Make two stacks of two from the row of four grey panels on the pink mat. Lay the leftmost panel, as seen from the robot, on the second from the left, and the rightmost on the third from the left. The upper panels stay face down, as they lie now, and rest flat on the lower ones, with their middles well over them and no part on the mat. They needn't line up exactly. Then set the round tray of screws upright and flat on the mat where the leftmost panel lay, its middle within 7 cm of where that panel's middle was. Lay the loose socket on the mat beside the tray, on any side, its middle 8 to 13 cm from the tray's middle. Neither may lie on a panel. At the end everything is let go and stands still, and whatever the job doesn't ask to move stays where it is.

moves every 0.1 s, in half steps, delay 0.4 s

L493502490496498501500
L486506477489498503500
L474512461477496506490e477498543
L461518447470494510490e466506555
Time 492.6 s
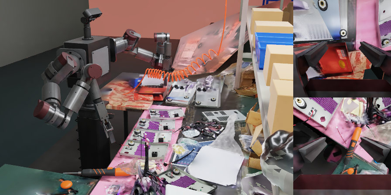C520 R460679587529595489534479408083e409636557 L538678807501600499466499406082e526631853

L451524438463492512481
L441528423456490514486
L434530417453490518480
L431532416453490518487
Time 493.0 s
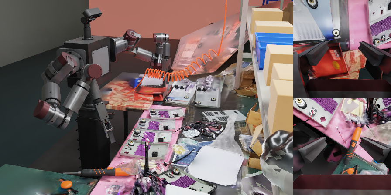C520 R459679587529595489534479408083e409636557 L534680800499599486468487406077e522633858

L432534418453488518481
L431536420453488518487
L441540431460484518486
L453540439465482515492
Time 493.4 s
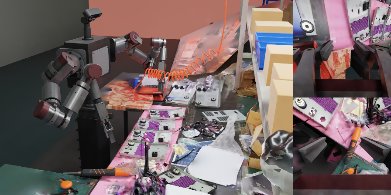C520 R460679587529595489534479408083e409636557 L523684783492588454476453415053e506643867

L467536455472482511495
L480532469480482511500
L488524482488488507500
L493518490493492504500
